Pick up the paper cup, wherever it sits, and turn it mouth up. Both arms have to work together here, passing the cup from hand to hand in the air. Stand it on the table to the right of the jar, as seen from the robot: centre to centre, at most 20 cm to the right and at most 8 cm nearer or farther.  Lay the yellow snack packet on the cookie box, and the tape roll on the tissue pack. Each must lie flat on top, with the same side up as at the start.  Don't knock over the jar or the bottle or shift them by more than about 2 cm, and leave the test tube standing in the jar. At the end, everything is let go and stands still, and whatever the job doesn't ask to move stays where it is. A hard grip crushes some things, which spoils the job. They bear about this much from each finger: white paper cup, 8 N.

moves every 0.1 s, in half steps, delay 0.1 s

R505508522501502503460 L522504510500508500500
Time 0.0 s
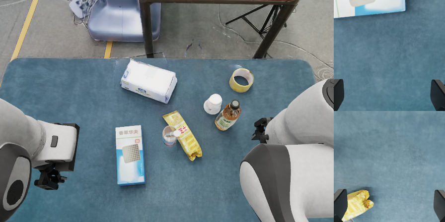C567 R563646281503600498506498400085e566560164 L438645276499600501503501400085e442561158

R510518547501504503460 L544508517500516500500
R517528573501506506460 L570512529500524500500
R519538591497508508470 L587516535498530499500
R522544602496508509485 L595520541497532498500
R516538582495506508495 L572520535495524497500
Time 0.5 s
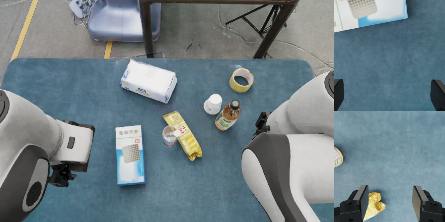C567 R565648288501600501504501400042e566558170 L446646279497600503492503400085e441560159

R514538585496506509500 L573520538493526496500
R514536588496504509500 L576520540494528494500
R517534595498504511500 L587520542494530494500
R515528579499502509500 L577518536496524495500
R516532585499504509500 L581520536496526495500
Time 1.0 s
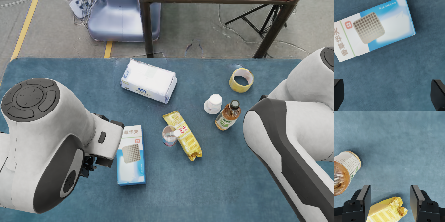C567 R568654303498600500499500400040e566554188 L459648284497600503475502403085e440557168

R517536587499504509500 L583520537496528495500
R519538596500504512500 L591522540496530495500
R516534582499502509500 L578518534494524494500
R518538586499504509500 L581520536493526496500
R519540589501504510500 L585522539493528496500
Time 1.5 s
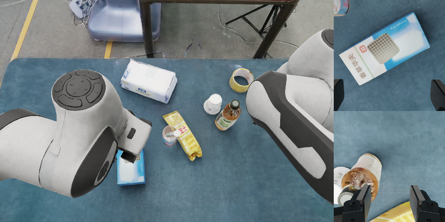C567 R571659317493600500495500400040e567553204 L473650290497600503460502408085e441554177

R519542596501504510500 L592522541496532495500
R517538580502502508500 L580520535496526495500
R517544583500502507500 L581522536495526497500
R516550585501504510500 L583522537495528497500
R518554590501504510500 L590522542495530497500
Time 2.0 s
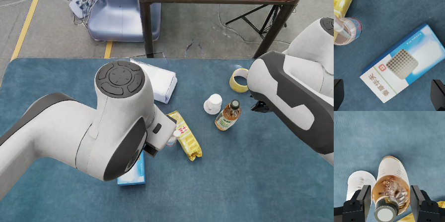C567 R573665330489599501491500400040e567556219 L486652295498600503445501416085e444553188

R517548576502504508500 L574520536495524497500
R519554577500504507500 L577522539495526497500
R516560578502504508500 L579522540496528499500
R517564583502504508500 L587524542496532499500
R515556572502502508500 L573522538497526501500
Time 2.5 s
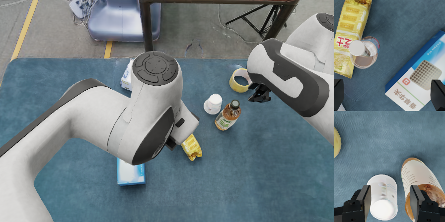C567 R576674343484599502486500401040e569562235 L502655301500600501431501427085e448554200

R515564572502502508500 L572522540497528501500
R513568571502502508500 L571522541499528502500
R513576575503504509500 L576522545499532502500
R511564564503502507500 L563520539501526503500
R511566564502502508500 L555520536501522503500
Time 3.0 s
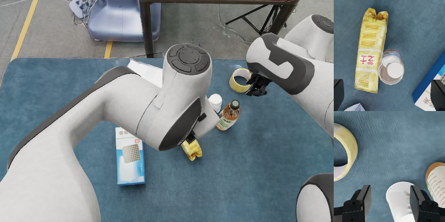C567 R579685354481598503482500402040e570570247 L515657306501600501421502439085e452556209

R507564562502502508500 L542518530498518503500
R504558560503502509500 L535516527498516503500
R504554555505502508500 L528514523499514504500
R503546547505502508500 L521512519499512504500
R503540540503502507500 L514510512498508503500
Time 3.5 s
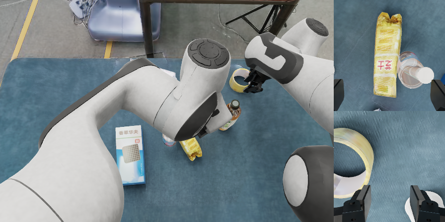C567 R581694361478598503480499402040e572577256 L521658309502600501416502445085e454557216

R501532534504500505500 L508508510498506503500
R500526529504500505500 L503508507498506503500
R499522528504500505500 L499508504498504503500
R498522525504500505500 L499508504498504503500
R498522525504498505500 L499508504498504503500
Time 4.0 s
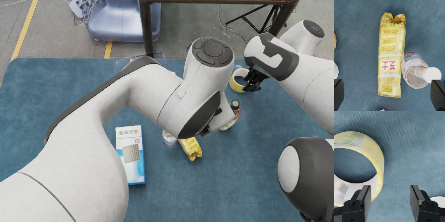C567 R582698365477597504478499402040e573581260 L523658310502600501416502447085e455558217

R499524523504498505500 L499508504499504504500
R499520521504498505500 L499506504
R498516518
R498512513
R497508512
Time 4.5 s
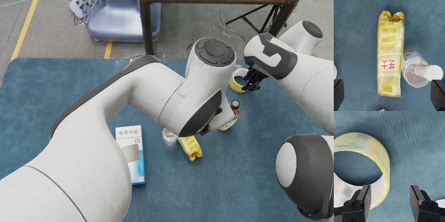C567 R582700367476597504478499403040e573584261 L523660311500600500415500448085e455559218

R496508509
R496508509
R497508508
R498508506
R499504504
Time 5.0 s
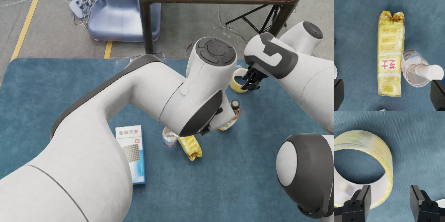C567 R582701368475597505478500402040e574584262 L523660311500600500414500448085e456559219

hold
hold
hold
hold
hold
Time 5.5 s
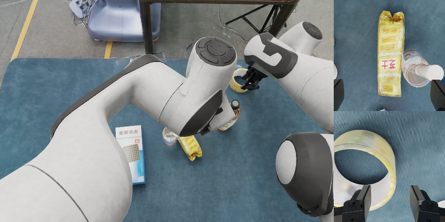C567 R581701369475597506479500402040e574585262 L523659311500600501414500448085e456559218

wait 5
L499504476
L501510455
R499510497 L504526431502502501500
R499520497 L505540415503502502500
R499526494 L506544418506500502500
R499532497 L504562436514500504500
R499536497 L501578458520500506500
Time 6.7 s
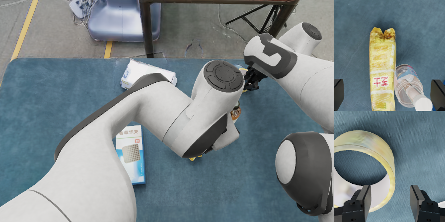C567 R581703368475597505479500402040e574585263 L525664299497600501413498450085e455557214

R500534500 L503588473523500508500
R500534500 L504598491523498508500
R500532500 L508602505523498508500
R502530501 L514606519522498507500
R502530501 L518610524522498507500
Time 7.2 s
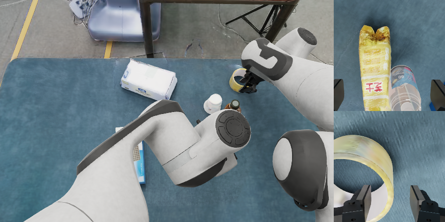C567 R581708368475597505478499402040e574588264 L524678296489598517413498451085e457558214

R502532501 L519614526521498509500
R501530503 L520606525517498506500
R501522503 L521594523514498504500
R501514503 L521584526514498504500
R502508504502500501460 L521556526509498501500
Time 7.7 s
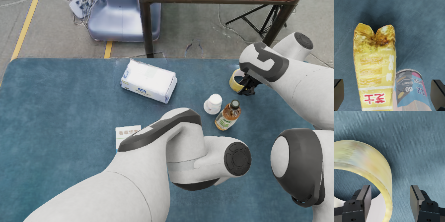C567 R581712368475597505478499402040e574589266 L524695298481594530413498451085e463563224

R501506506502500501460 L520538520
R501504506502500501461 L518522516
R502506504500500500475 L515512517
R501506503500500500490 L512512515
R501506503500500500490 L511512512
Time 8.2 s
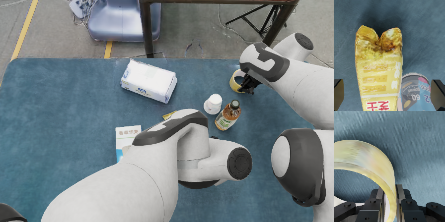C567 R581712368474597505478500402010e575589266 L525699300480592532413498450085e466565227

R501506503500500500490 L511514509
R501506503 L509514504
R501506503 L508512503
R501506503 L504506501
R501506503
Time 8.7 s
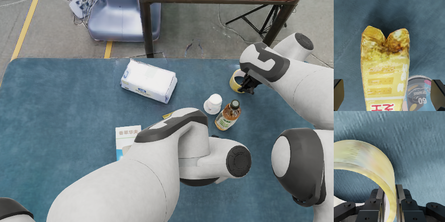C567 R581712368474596505478500402010e575590266 L527701301481593532413500450085e467566229

R501488503 L500496500
R499476502 L497494501
R500464500 L498494499
R500464500 L497496498
R501458496 L497496498
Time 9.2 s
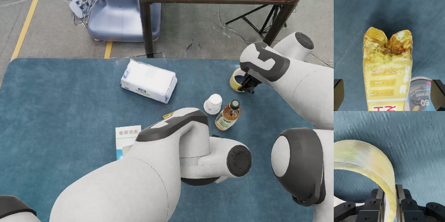C567 R581711369474596506478500402010e575590266 L527701301481593532413500450085e468567229

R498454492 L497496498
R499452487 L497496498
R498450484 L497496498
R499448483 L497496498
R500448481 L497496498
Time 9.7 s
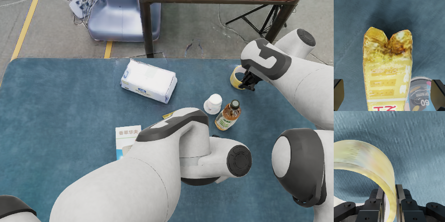C567 R581708371474596507479502402010e575589265 L527701301481593532413500450085e467567229

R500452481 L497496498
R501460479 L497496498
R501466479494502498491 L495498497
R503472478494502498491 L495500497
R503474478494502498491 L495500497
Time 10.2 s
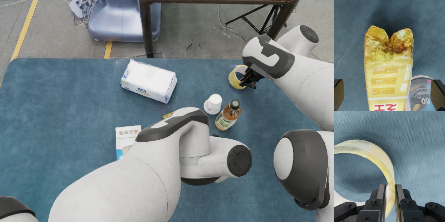C567 R581705371474596508479502402009e575588264 L527701301481593532413500450085e467567229

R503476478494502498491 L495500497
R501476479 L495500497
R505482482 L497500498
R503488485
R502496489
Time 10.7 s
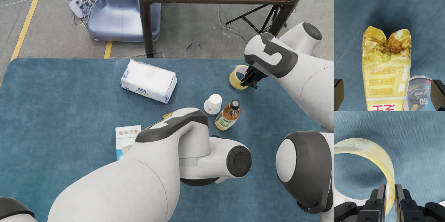C567 R581702369473596506478500402009e575586263 L527701301481593532413500450085e467566229

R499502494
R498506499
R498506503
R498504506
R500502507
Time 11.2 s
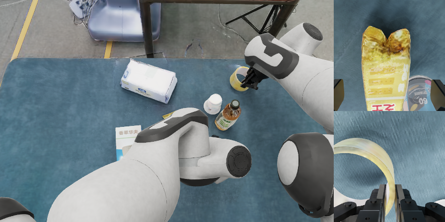C567 R581702367474596505478499402009e574585262 L527701301481593532413500450085e467566229

R502502508
R503502507
R503502507
R503502507
R501502506
R501502506
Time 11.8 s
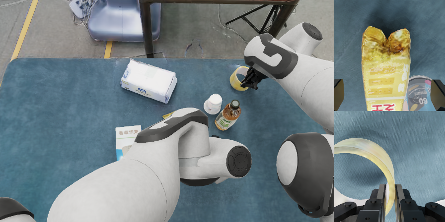C567 R581702368474597505478499402009e574585262 L527701301481593532413500450085e467567229

R499504504
R499504504
R499504504 L497518508500502500500
R499504504 L496534514500504500500
R499502504 L495546518
R499502504 L498556518
L503562517
L508562517
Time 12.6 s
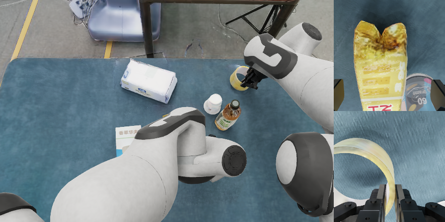C567 R581702368475597505478500402009e574585262 L524704303480592533413498452085e468568230

L510558521
L514556523
L516542523
L520532520
L522522517502500497460
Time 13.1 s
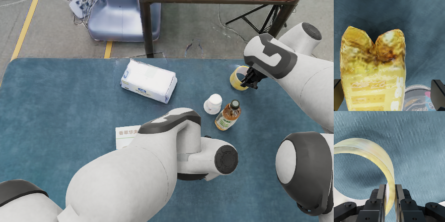C567 R581702369475597505478500402009e574585263 L522711304480593532412498452085e469571234

L522516514502500497460
L522514514502500497460
L521514511501500496460
L518516509501500496460
L511518505499500497460
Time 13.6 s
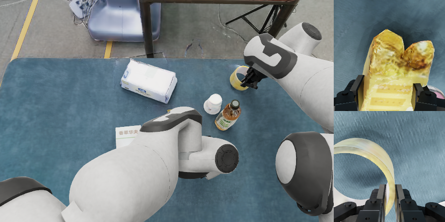C567 R581702369475597505478500402009e574585263 L523712305481592533412499452043e470572235

L506518502498500499460
L503516499498500499460
L501512498
L501508496
L501506496
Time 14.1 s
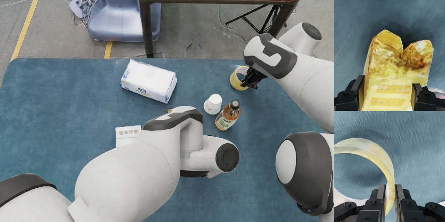C567 R581702369475597505478500402009e574585263 L524713306482593533412500452042e471573237

L501506496
L504492498500506500490
L507480500499512502490
L511468502499524502490
L514456504499534502490
L514444507500542500490
L512434508500544500490
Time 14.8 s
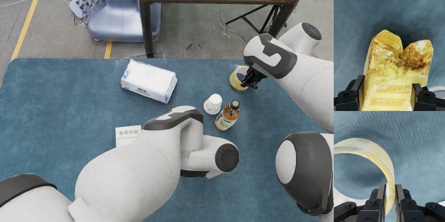C567 R581702369475597505478500402009e574585263 L527712307485593534408500461041e471573237

L505430508502538501490
L497430505502532501490
L491440499503522502490
L487450494502514501490
L484460487501508503490
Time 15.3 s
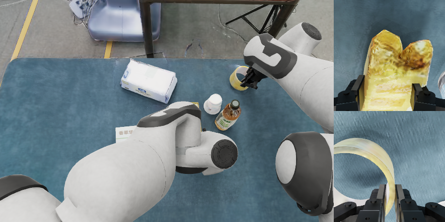C567 R581702368475597505478500402009e574585263 L531708310493593536402501478041e469572236

L483464486501506503490
L483464486501506503490
L480464487501506503490
L482466488
L484468492
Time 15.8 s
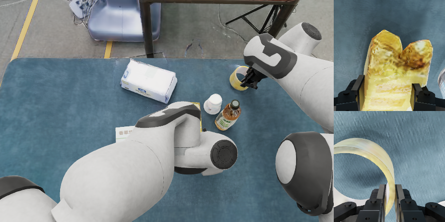C567 R581702368475597505478500402009e574585263 L530707309493593536402500481041e468571235

L491472496
L497482498
L500494500
L503504499
L503510502
